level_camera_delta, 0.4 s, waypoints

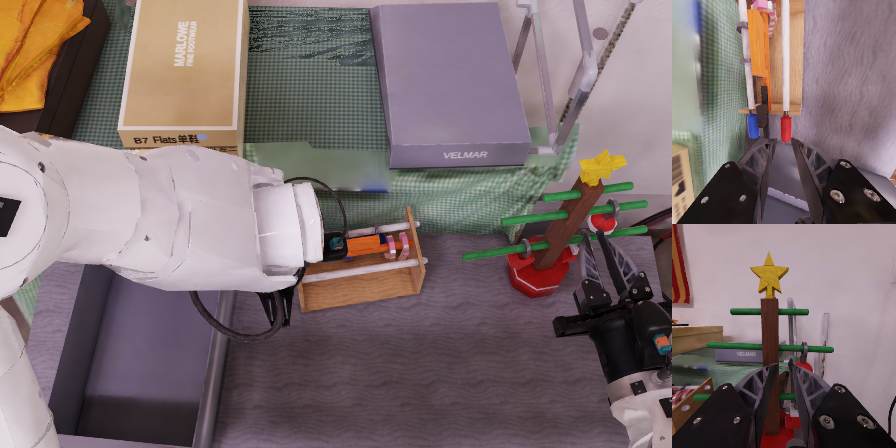R 303 801 361, -16 0 99, 99 1 16, 20. L -77 857 349, -4 98 21, 15 22 -96, 25. Camera 876, 0 90 44, 100 0 0

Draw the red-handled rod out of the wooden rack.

R535494507500500499501 L500500500500500500499
